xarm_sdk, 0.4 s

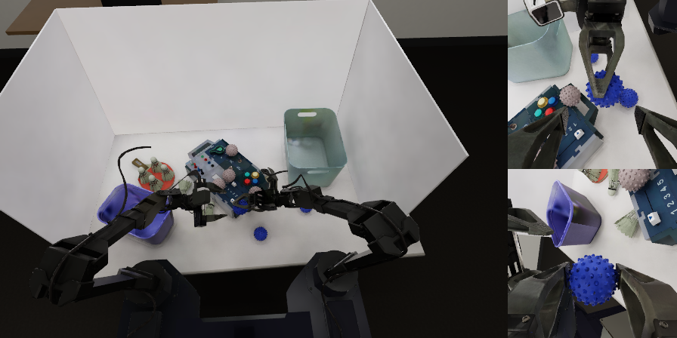R 229 -1 211, 16 85 -50, 23 -52 -82, 51. L 219 55 244, 15 -85 -50, -96 0 -29, 70. Camera -186 -22 1054, 55 -3 -83, -6 -100 0
right.set_servo_cartesian([228.9, -1.0, 211.3, -121.4, -16.3, -0.9])
right.set_gripper_position(621)
left.set_servo_cartesian([218.8, 55.2, 244.2, -150.1, -54.5, -115.2])
left.set_gripper_position(841)

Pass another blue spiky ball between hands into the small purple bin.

right.set_servo_cartesian([228.9, -1.0, 211.3, -121.3, -16.2, -1.0])
right.set_gripper_position(436)
left.set_servo_cartesian([216.8, 38.1, 232.9, -150.3, -54.6, -115.3])
left.set_gripper_position(846)
